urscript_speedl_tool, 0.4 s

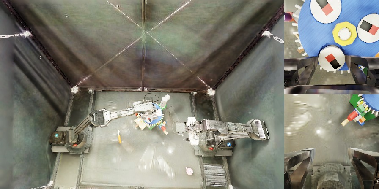R 260 976 216, -29 96 1, 2 0 100, 57. L 57 1104 355, 0 100 2, 100 0 6, 49. Camera 1250, 1 90 44, 100 -1 0

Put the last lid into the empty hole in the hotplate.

speedl(in_tool([0.000, 0.000, 0.000, 0.00, 0.00, 0.00]), a=5) # right
rq_move(0) # right
speedl(in_tool([0.001, 0.003, 0.000, -0.02, 0.01, -0.01]), a=5) # left
rq_move(228) # left
